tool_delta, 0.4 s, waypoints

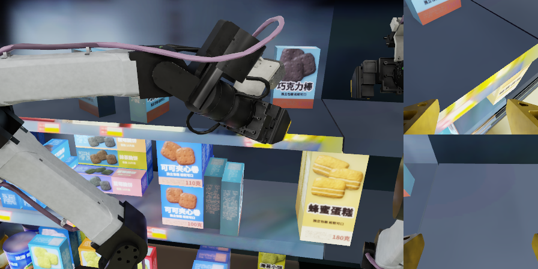R 360 168 624, 11 55 83, 99 0 -13, 94. L 112 208 561, 61 47 63, 70 5 -71, 57. Camera 487, 0 38 93, 100 0 0

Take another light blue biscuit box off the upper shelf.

R500500500 L552500525463506515519
